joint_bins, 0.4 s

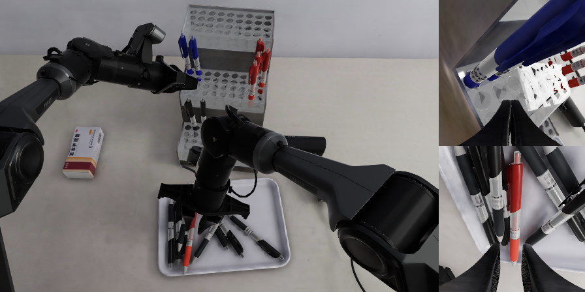R joints 45 129 -96 28 67 38, 234 72 71, -30 29 -91, -10 -96 -27, 18. L joints -5 129 -98 -65 57 54, 505 96 165, 30 -78 -55, -52 -62 58, 0. Camera 12 5 718, 52 4 -85, 4 -100 -2

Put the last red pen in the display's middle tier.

130 132 134 131 120 123 45 128 128 128 128 128 128 0
